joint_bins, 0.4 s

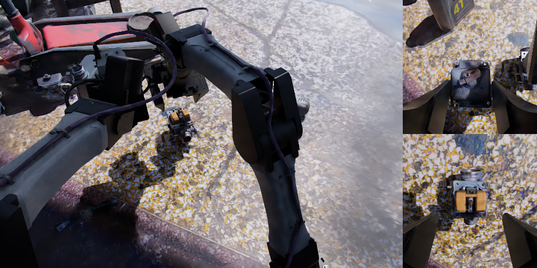R joints 14 121 112 -54 6 10, 476 -123 142, 46 1 -89, 4 -100 1, 87. L joints -35 97 79 -20 -30 -21, 422 25 206, 85 3 -53, 2 -100 -1, 56. Camera -123 7 750, 60 -20 -77, -31 -95 0

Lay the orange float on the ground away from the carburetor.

128 131 115 143 129 131 161 128 128 128 128 128 128 42
